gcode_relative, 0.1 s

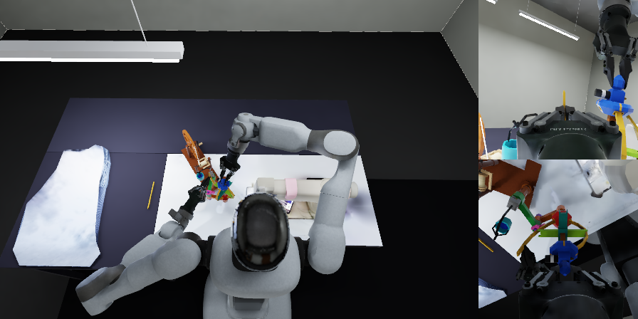R 339 123 350, -37 30 -88, -58 -82 -3, 19. L 382 196 293, 84 -51 17, -54 -83 17, 3. Camera -170 42 1427, 50 1 -87, 1 -100 0

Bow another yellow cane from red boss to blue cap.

T1 G91 G1 X0.0 Y0.0 Z0.0 A0.0 B0.0 C0.0 S0.0
T2 G91 G1 X-2.6 Y-4.2 Z0.8 A4.4 B-2.8 C-0.4 S0.0
